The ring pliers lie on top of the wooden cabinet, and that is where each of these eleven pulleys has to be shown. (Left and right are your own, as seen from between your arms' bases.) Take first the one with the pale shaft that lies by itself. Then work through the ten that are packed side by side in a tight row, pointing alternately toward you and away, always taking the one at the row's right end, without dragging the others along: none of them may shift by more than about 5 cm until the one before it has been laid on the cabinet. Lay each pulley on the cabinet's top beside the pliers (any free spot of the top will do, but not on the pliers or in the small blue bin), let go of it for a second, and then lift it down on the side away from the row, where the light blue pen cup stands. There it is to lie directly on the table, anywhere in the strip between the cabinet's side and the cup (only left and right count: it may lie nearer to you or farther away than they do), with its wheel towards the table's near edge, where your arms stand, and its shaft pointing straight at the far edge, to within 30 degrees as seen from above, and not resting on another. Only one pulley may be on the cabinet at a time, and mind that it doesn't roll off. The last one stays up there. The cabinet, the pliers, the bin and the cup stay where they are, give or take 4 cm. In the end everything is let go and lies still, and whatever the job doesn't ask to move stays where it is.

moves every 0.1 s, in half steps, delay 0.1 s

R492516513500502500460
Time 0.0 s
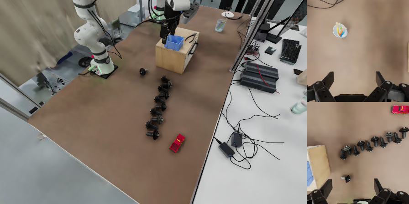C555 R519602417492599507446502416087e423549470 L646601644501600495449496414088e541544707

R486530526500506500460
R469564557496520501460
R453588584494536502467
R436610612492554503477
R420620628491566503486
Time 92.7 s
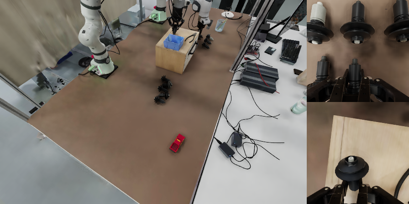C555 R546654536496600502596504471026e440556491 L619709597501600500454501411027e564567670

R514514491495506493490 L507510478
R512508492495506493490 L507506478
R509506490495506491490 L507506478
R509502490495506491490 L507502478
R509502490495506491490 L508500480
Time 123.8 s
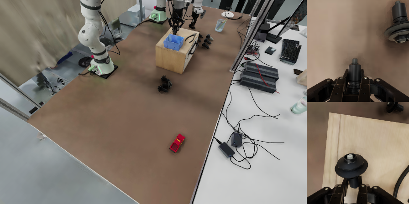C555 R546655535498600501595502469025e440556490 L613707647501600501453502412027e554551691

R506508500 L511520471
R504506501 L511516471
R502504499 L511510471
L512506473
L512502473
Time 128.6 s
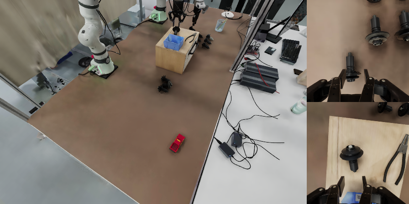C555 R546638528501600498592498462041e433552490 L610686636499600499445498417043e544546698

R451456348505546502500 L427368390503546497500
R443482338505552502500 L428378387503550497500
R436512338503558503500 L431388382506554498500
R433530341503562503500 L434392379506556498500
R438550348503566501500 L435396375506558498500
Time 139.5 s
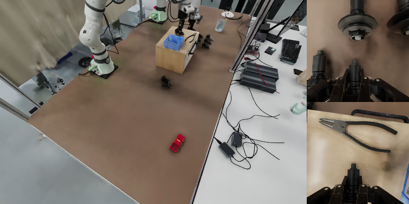C555 R558658535500600500467500406026e449563492 L602711629499600501452500412027e555555683

R491494505 L522496471
R491494505 L512500481
R491494503 L505502490
R490494501 L499500498
R491494499 L497498503
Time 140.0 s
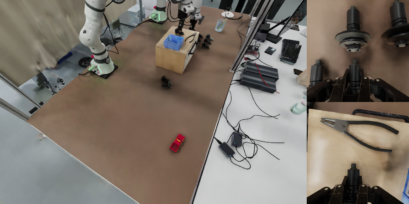C555 R557658536500600500468500405026e448562492 L605711625500600500452500412027e556556682

R494494500 L496496506
R496496499 L496496506
L497496503
L497496503
L498494501
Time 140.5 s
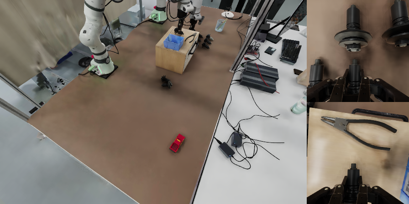C555 R556657536500600500468500405026e447562492 L605711625500600501452500412027e556556681

L498494501
L498494501
L498496501
L499496503
hold
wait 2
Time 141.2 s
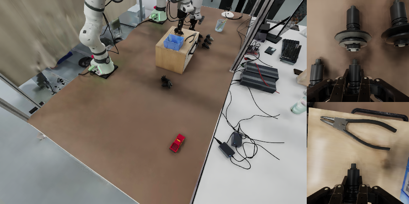C555 R556657536500600500468500405026e447562492 L605710625500600500452500412027e556555681

hold
hold
hold
hold
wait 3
R503502501500498500521 L502500499500502500522
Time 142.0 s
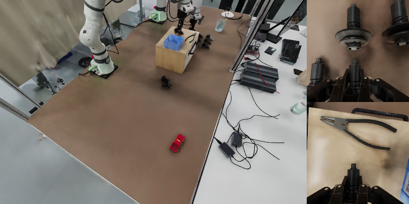C555 R556657536500600500468500405026e447562492 L605710626500600501452500412027e555555682

R503502501500500500521 L502502499500502500522
R503502501500500500521 L502502499500502500522
R501502502500500500514 L502502499500502500514
R500502500500500500505 L500502500500502500505
hold
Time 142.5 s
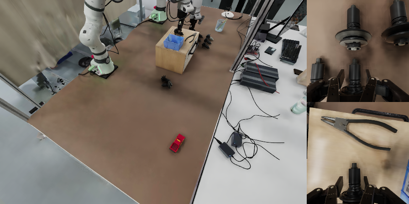C555 R556657536500600500468500405047e447562492 L605710626500600500452500412048e555555682

hold
hold
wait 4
R500480500498500501494 L500482500500500500494
R500458500498500501494 L500462500500500500494
R499426496 L499420496500498500495
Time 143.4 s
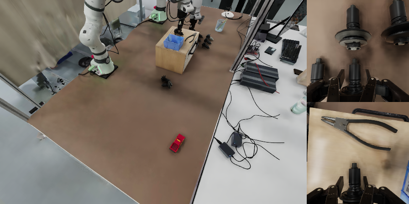C555 R557656536501600501468501405041e446561492 L605709626500600500452500413042e554554684

R494400489 L495384493
R480384454 L481352471
R465378423 L467336448500496500500
R450392382 L449336422500494500500
R435406353 L439346405500490500500
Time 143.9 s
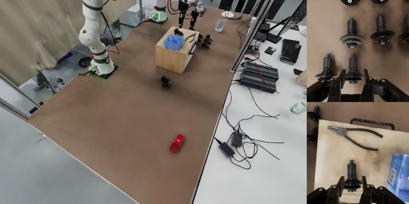C555 R556638529501600501468501405041e441557490 L603686620500600500451500413042e545548692

R422438332 L434360392500488500500
R412464323498498505500 L434370385501488502500
R408494323 L437378380501488502500
R406514325 L438382378501486502500
R409538333 L438386373501486502500
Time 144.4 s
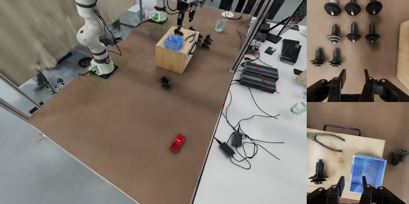C555 R546631496499600501469500405041e428549485 L590660600501600499455500411042e537545696

R416552339 L437388370503486501500
R421570348 L438394365503486503500
R427580354499498496500 L439402358503484503500
R433594365 L439412352503484503500
R438602371 L439420345503486501500
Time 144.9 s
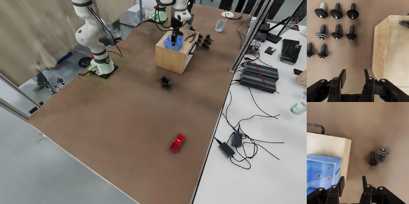C555 R535645465499600500469500405041e421547481 L577638578500600499460499408042e536547690

R443614380 L438434337504486501500
R450620388 L438446331504488501500
R460634399499496498500 L441478332506488498500
R469646407 L445504333506488498500
R479644429 L457542354503488497500
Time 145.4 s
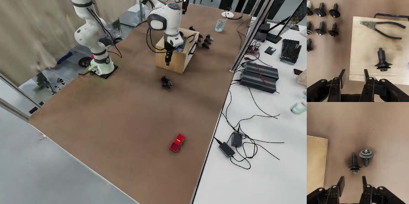C555 R526669443500600501470501405041e424548475 L561628553499600499463499407042e539556673

R486638443 L467566372503490497500
R494610464 L485572410503490497500
R498584477 L497566437503492497500
R502554487 L508548461501492497500
R502532489 L510532475501492496500
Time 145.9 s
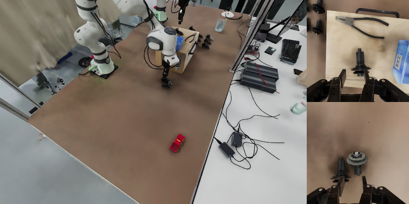C555 R523691438500600502470502405041e432554468 L555640538498600501465500406042e540568658

R502514489 L510516481498494494500
R502504489 L510506481498494494500
R500498487 L510504481498494494500
R500496487 L510504481498494494500
R500496487 L509504484498494494500
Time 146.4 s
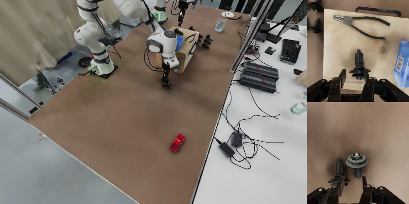C555 R524693438500600502470502405041e434555467 L556641538497600501465500406042e540569656

R500498487 L509506484498494494500
R501498491 L507506485499496496500
R501498496 L502506487
L500504489
R503498501 L500500494
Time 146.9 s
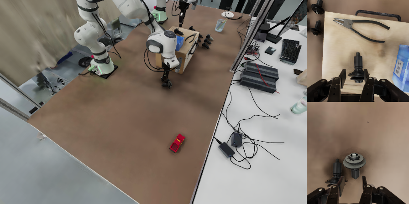C555 R523693436500600500472500404041e434555467 L557642536500600501468501405042e540571655

R503498503
hold
L499498503
L499500504
L499500504
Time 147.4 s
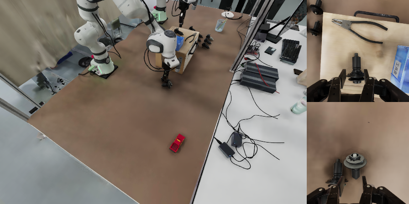C555 R524693436500600500472500404041e435555467 L557642535500600500468500405042e540571654

L499500504
L499500504
L499500504
L499500504
L499500504
L499500504
L499500504
L499500504
L499500504
L499500504
R502520499 L500520500497496499500
R504540499499498498500 L502542493497492499500
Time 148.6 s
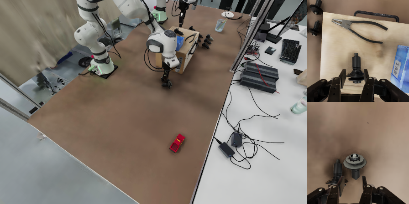C555 R524693436500600500471500404041e435556467 L557642535500600500468500405042e541571654

R504566499 L504562492496492499500
R506584498 L504574492496494499500
R502586499 L506570494
R502576499 L506562494
R504558499 L506546494
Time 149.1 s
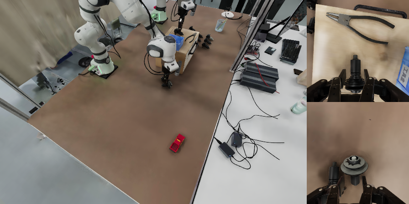C555 R524704436500600500472500404041e439559465 L556654535499600500470500405042e541572654

R505544496 L508534493
R507532495 L508524493
R509526495 L510518492
R505520496500502500500 L509514495499498498500
R502516499 L508510499
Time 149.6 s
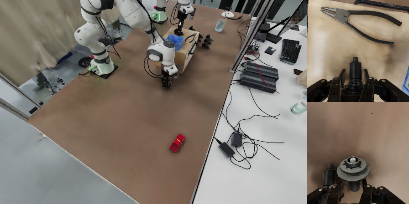C555 R523709436500600500472500404041e442562463 L556658536499600501470500405042e541572654

R502514499 L509508497
R502512499 L509506497
R503512497500500500460 L509504495499496498460
R503510497500500500460 L509504495499496498460
R503510497500500500461 L509504495499498498461
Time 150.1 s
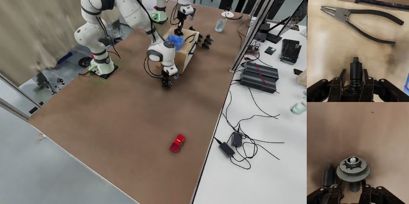C555 R523710436500600500472500404029e443562463 L556659536499600501470500405030e541572654

R503510497500500500471 L509504495499498498471
R504510499500500500474 L509504495499498498474
R504510499500500500474 L507504495499498498474
R504510499500500500474 L507504495499498498474
R504510499 L507504495
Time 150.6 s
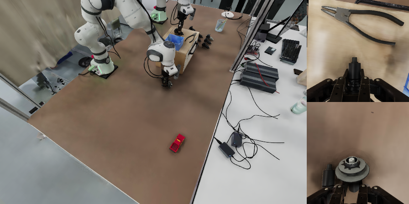C555 R523710436500600500472500404026e443562463 L556659536499600501471500404027e541572654

R504510499 L507504495
R504510499 L507504495
R504510499 L507504495
R504488499 L507486495
R504466499 L507470495
R502414499502498499490 L513446508
R499366503503496501490 L514422521
R495318517503482501490 L520412550500504500490
R494288532502470499490 L529408577501508502490
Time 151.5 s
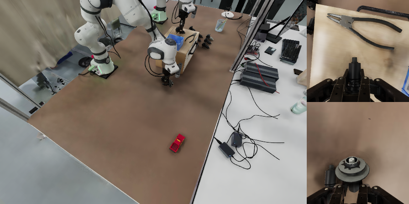C555 R525699435499600498473498404026e438558466 L560653537501600500472500404027e542569657

R491282558504456499490 L542432612501510502490
R489288576506448500490 L549456638501512504490
R489304595506440500490 L548494655501514504490
R493318606506434500490 L545520658498514505490
R498334621506430500490 L540546656498514505490
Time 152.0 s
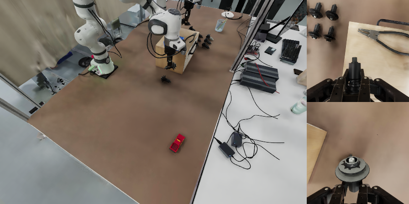C555 R528663446500600497503497400026e423548476 L573648555503600502468502405027e542559669

R503344635507426502490 L537560654498514505490
R510360649507422502490 L533570647496516506490
R515372658507420502490 L530574640496516506490
R521392669507420502490 L530578634494516506490
R526408675507420502490 L530582627493514505490
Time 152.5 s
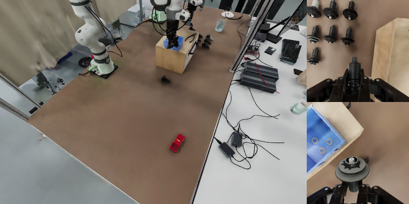C555 R532638472500600497547497412026e416545484 L585664580502600503461504408027e543551681

R530432682507422502490 L529586619493514505490
R535450683507422502490 L527588613493514505490
R541480683508426504490 L525596601493512505490
R548504678506428504490 L523602594494512502490
R551536669504434505490 L516604571494510502490
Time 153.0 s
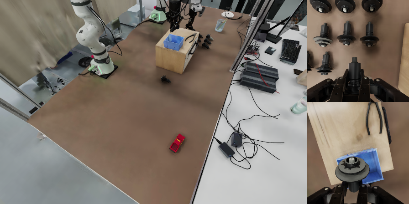C555 R538631507502600498580497440026e421547489 L594684601501600503455503411027e545550685

R553558664504440505490 L510606552494508502490
R549576638504452505490 L503596527496506501490
R547586615505462502490 L501584510496506501490
R537580574504474501490 L499564498496506501490
R526570544504482501490 L500550494496506499490
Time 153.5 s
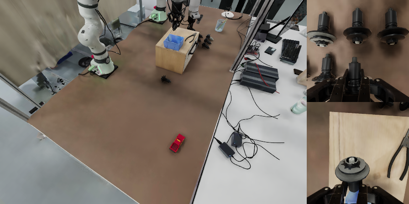C555 R545646532499600498593500464026e435553490 L595703609499600502454501411027e551554680

R516550522504488499490 L502536493
R510534511504492499490 L504526494
R506518506503494497490 L504518494
R502512506503494497490 L504514494
R499506504501494497490 L504510492
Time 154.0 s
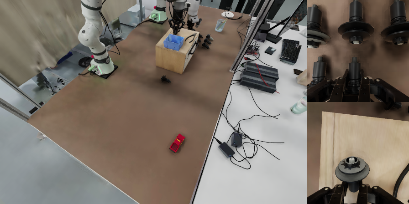C555 R548657534499600499594501466026e441557490 L595710609499600501453501412027e554557677

R497504503501494497490 L504506492
R495498504 L505502490
R495498504 L505498490
R495498504 L505496490
R495498504 L505496490
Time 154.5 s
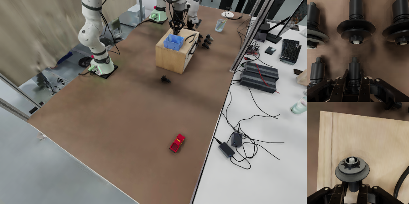C555 R548657534499600499594501466026e442557490 L594711609499600501453501412027e555558676

R495498504 L505496490
R495498504 L505496490
R493498505 L502496493
R492496503
R492496503
R490496501
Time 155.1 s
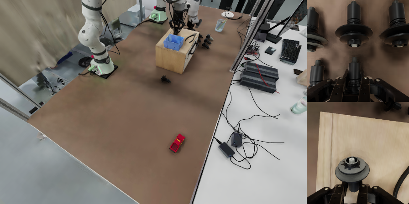C555 R548658535500600500595500467026e442557490 L595710608500600500452500412027e555558676

R489496500
R491496499
R492496496
R494496496
R496496495
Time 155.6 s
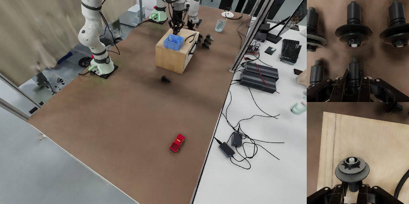C555 R547657535500600499595500469026e441557490 L595710608500600500451500413027e555558676

R499496496
R499496498
hold
R500496500503502501522 L498500501501498502522
R501496502503502501522 L499500503501498502522
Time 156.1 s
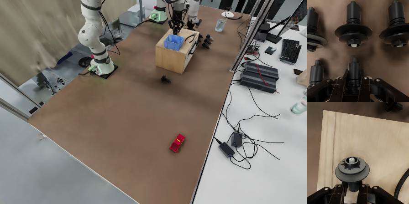C555 R547657535500600499595500468026e441557490 L595710608500600500451500413027e555558676

R499496503503500501522 L499500503501498502522
R499498503500500500514 L499500503501498502514
R499500503500500500505 L499500503501498502505
hold
R498504501
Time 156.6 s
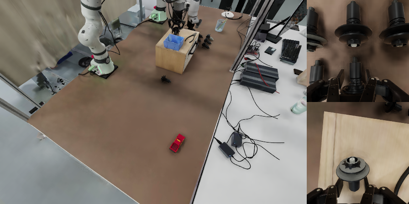C555 R547657535500600500595500468047e441556490 L595710608500600500452500412049e555558676

R498504501
hold
hold
hold
hold
R503478501500500500494 L499478498502502499494
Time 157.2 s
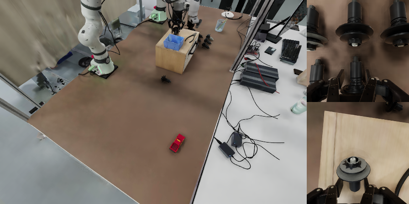C555 R547657535500600500595500468047e440556490 L595711608499600500452500412049e554558676

R503456501500500500494 L501458497500502500494
R501424496500502500500 L498418494499504498495
R499400492 L497386492499506498500
R491384457500514500500 L484354478499518498500
R481378422501524502500 L472336463499530498500
